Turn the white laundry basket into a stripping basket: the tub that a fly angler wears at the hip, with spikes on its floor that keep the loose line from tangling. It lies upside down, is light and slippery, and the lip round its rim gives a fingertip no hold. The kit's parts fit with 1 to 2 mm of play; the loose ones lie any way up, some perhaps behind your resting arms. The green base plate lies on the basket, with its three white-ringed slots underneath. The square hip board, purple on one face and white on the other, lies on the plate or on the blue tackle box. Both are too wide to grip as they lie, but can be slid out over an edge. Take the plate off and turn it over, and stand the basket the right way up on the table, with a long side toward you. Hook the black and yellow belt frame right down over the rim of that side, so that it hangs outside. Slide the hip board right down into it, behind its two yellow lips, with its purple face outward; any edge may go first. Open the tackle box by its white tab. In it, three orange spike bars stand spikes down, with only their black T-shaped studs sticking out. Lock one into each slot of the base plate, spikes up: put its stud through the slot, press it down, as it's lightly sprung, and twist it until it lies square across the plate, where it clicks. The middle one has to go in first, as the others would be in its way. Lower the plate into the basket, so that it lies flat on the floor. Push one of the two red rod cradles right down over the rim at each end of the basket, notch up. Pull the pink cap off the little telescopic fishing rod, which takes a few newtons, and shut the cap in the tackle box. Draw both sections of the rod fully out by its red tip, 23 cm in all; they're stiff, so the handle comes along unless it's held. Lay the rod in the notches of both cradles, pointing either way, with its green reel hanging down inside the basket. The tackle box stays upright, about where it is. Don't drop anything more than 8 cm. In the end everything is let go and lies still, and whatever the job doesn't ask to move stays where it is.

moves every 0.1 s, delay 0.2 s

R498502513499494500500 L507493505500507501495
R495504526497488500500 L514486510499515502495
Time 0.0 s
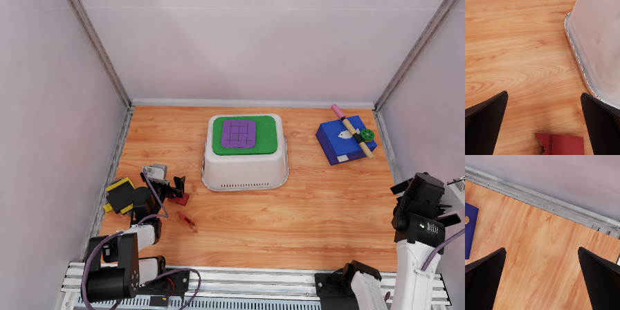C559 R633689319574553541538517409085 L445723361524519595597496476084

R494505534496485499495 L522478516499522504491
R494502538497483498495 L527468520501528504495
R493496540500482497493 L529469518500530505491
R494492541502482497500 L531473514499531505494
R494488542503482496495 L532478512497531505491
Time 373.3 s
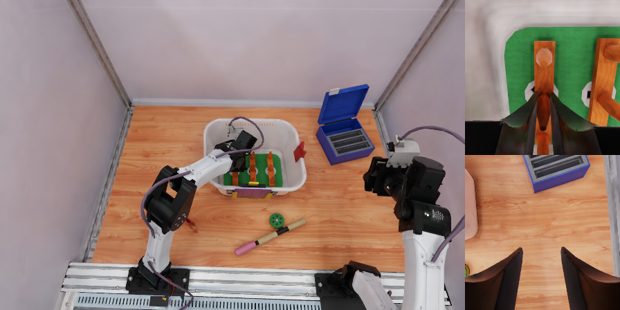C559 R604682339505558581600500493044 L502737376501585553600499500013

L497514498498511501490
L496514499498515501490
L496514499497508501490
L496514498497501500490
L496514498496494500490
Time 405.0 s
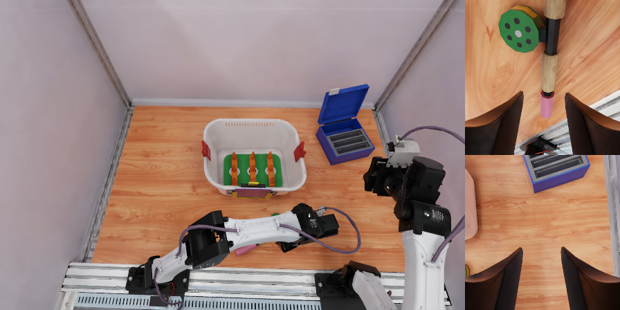C559 R604682339505558581600500493044 L535729308496596529541528413047

L486513493496500509500
L486513493496500509500
L487513493496500509500
L486514493496500509500
L486513493496500509500
L486513493496500509500
L486513493496500509500
L486513493496500509500
L486513493496500509500
L487512493496500509500
L488508494496500507500
L491503496497500504500
L494499497
L495498498
L497497499
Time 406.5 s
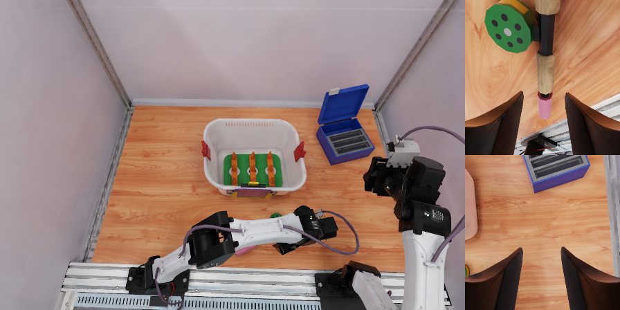C559 R604682339505558581600500493044 L533733307490596527539528413047

L497496499
L497496500
L497496500
L496499500
L496502501
L495503501
L496502502
L498503504
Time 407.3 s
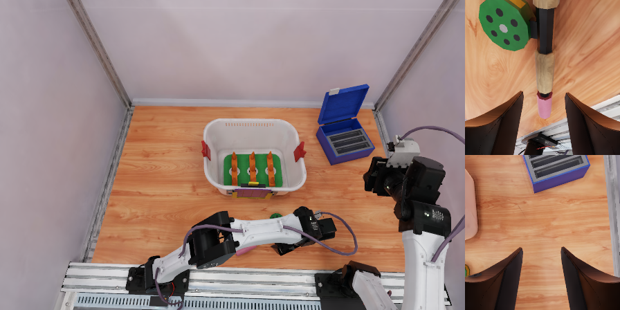C559 R604682339505558581600500493044 L531734306488596526539528412047

L500502504
L501501505500500498500
L501501505
L501501505
L499503505
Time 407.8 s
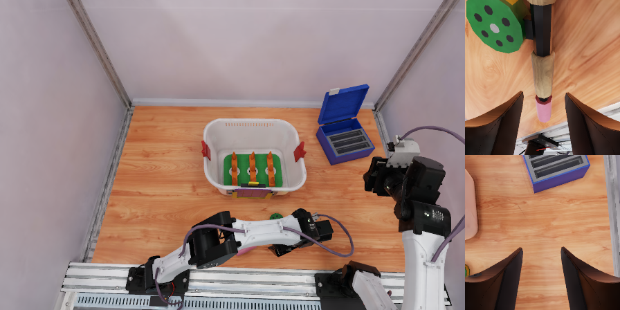C559 R604682339505558581600500493044 L530737306486596525538529412047

L499503506
L500503506
L500503506
L501504506
L501504506
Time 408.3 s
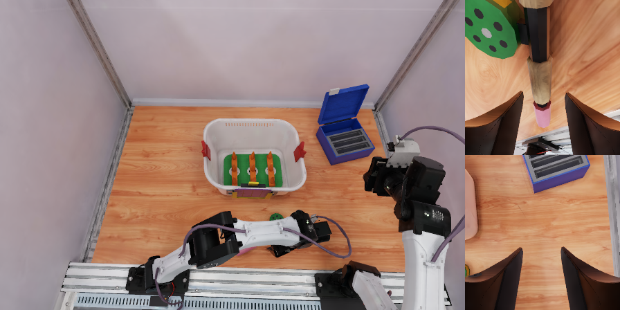C559 R604682339505558581600500493044 L529740306486596525537529412047

L502504506
L502504506
L501505506
L500507506
L500508506
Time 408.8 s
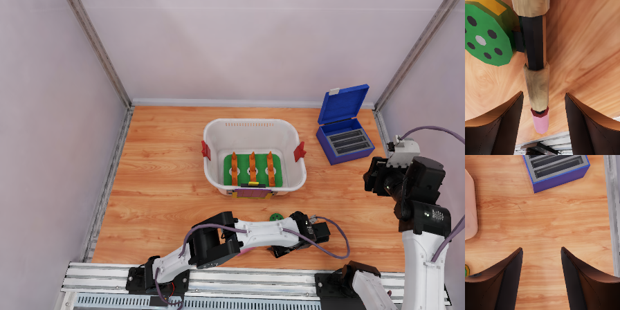C559 R604682339505558581600500493044 L529742306487596526537529412047

L500500500500500500500
hold
L500499500
L500498502
L500497502
L500496502
L500495502
L500495502
L501494502
L502493503
L502493503
L500493506500499499491
L499493509500499499491
L499495509500499499473
L499496508500500499479
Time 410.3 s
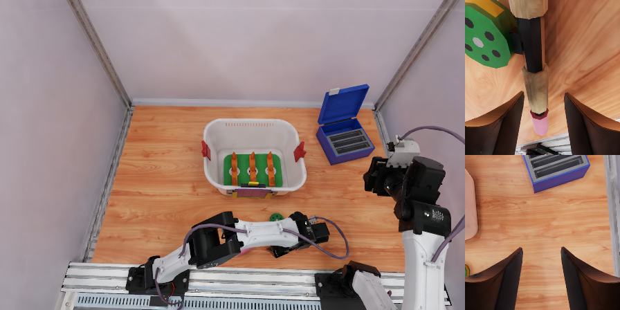C559 R604682339505558581600500493044 L529743306487596526537528412043

L499496507500499499467
L499496506500500499476
L499496506500499500477
L499496506500499500477
L499496506
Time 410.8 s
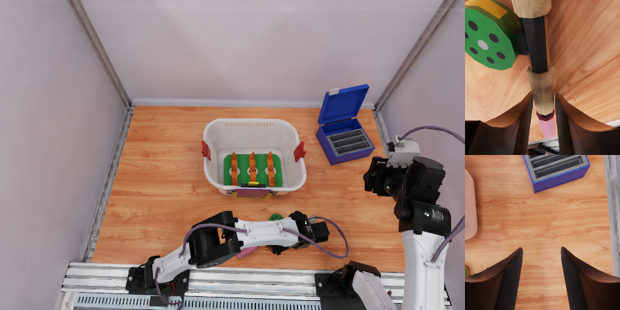C559 R604682339505558581600500493044 L529743306487596526537529411024

L499496506
L500496506
L500483506
L500470505
L499456505
L499445503501499498490
L497453502
L492453495503495492490
L488452489505490486490
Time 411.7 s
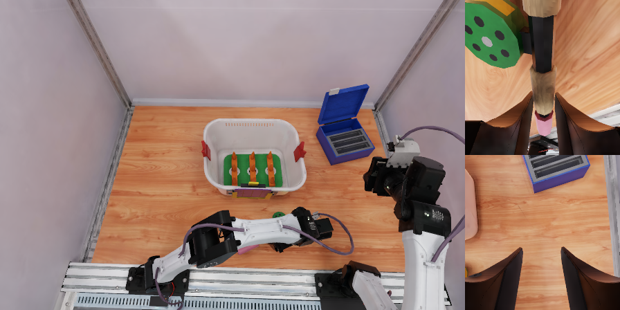C559 R604682339505558581600500493044 L530736307487596525537528411024

L487448484507485480490
L491447483509482475490
L498454484509482474490
L500464487509482476490
L501469492509482477490
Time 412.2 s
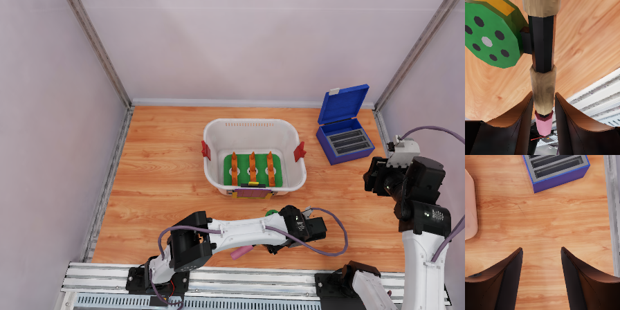C559 R604682339505558581600500493044 L524723302495596527549526417024

L500471495510482478490
L500468497511481477490
L501464498511481475490
L501463500511481474490
L501464501511480474490
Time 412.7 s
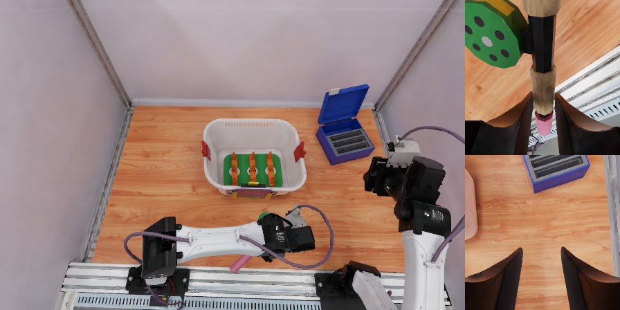C559 R604682339505558581600500493044 L521716297508594533567520428024

R489498503500503505500 L501466503511480475490
R478495505500505511500 L501468505511481475490
R471493507499506514500 L501469507511481476490
R471491507499507515500 L501469508511481475490
R475489507499510515506 L502467510511481475490
